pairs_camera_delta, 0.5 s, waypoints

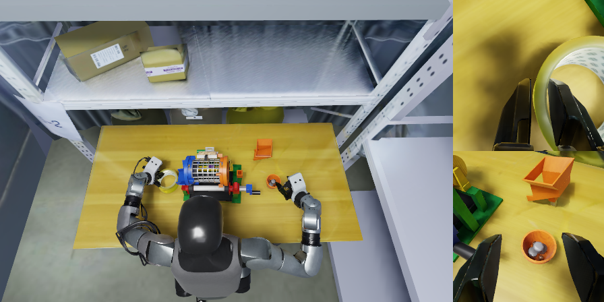R 225 120 1003, -41 -45 80, 90 -37 25, 49. L -297 102 1150, 33 -10 94, 83 50 -24, 14. Camera 1116, 2 -46 -89

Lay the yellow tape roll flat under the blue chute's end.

R: position x=+0 y=+0 z=+0 rotation rx=+0.0 ry=-0.1 rz=+0.0 grip=+1 | L: position x=+15 y=+0 z=+1 rotation rx=+0.5 ry=+0.4 rz=-1.0 grip=-14
